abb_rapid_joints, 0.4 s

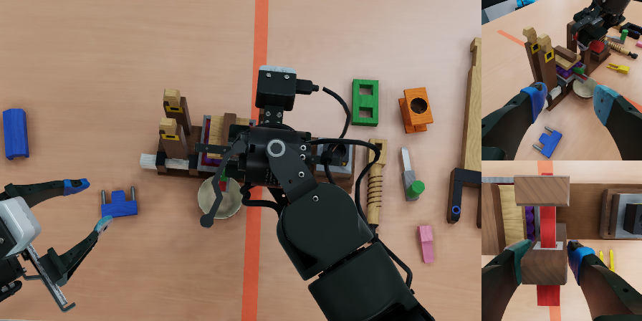R joints 18 -4 -34 79 5 -38 -75, 299 -20 102, 32 1 -95, -7 -100 -3, 27. L joints 36 -60 8 92 -18 -28 -39, 206 171 192, 59 -77 -25, -80 -59 -6, 40. Camera 44 4 914, 29 1 -96, 3 -100 0
T_ROB_R: MoveAbsJ [18.0,-3.7,-33.8,79.3,5.4,-37.7,-74.5], vmax, fine, tool0;
T_ROB_R: g_MoveTo 26.5;
T_ROB_L: MoveAbsJ [36.0,-59.8,7.9,92.3,-18.2,-27.9,-38.8], vmax, fine, tool0;
T_ROB_L: g_MoveTo 39.9;

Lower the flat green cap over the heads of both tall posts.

T_ROB_R: MoveAbsJ [18.2,-3.8,-34.0,79.0,5.3,-38.0,-74.9], vmax, fine, tool0;
T_ROB_R: g_MoveTo 40.2;
T_ROB_L: g_MoveTo 40.0;
